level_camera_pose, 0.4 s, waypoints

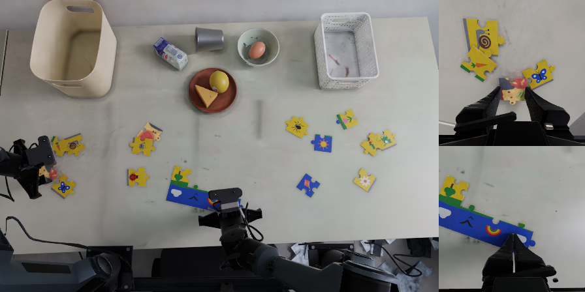R 27 819 1, -6 92 38, 99 2 11, 0. L -496 808 95, 2 100 -2, 41 -3 -91, 50. Camera 834, 0 98 21, 100 0 0
R507705250494592538599502511000 L376702274502600498541497409050

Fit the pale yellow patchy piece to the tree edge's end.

R507706250496593538599500511000 L375700275499600500541500409048
